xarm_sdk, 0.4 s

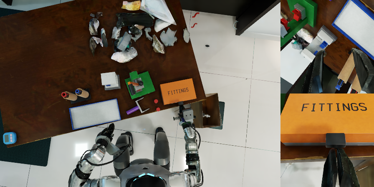R 304 -216 22, 90 13 -41, 13 -99 -2, 0. L 217 149 154, 60 -22 -77, -45 69 -56, 38. Camera 261 5 1189, 10 -1 -99, -5 -100 0
right.set_servo_cartesian([304.5, -216.4, 22.5, -177.5, -65.7, 5.2])
right.set_gripper_position(0)
left.set_servo_cartesian([217.2, 149.0, 154.4, -144.0, 18.4, -133.8])
left.set_gripper_position(422)

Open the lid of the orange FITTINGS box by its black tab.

right.set_servo_cartesian([309.6, -214.1, 39.0, -177.9, -66.9, 5.8])
left.set_servo_cartesian([217.2, 149.1, 154.4, -144.1, 18.4, -133.9])
left.set_gripper_position(425)
